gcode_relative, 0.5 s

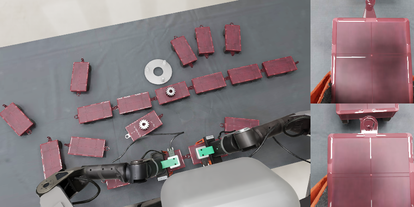R 208 -120 52, 0 50 -86, 100 -2 -1, 75. L 206 31 30, 0 -50 -87, -100 0 0, 75. Camera 214 82 923, 28 -8 -96, -26 -97 0

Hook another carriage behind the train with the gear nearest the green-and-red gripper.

T1 G91 G1 X0.3 Y-0.5 Z-12.8 A0.0 B0.0 C0.0 S61.6
T2 G91 G1 X0.0 Y0.0 Z0.0 A0.0 B0.0 C0.0 S61.1
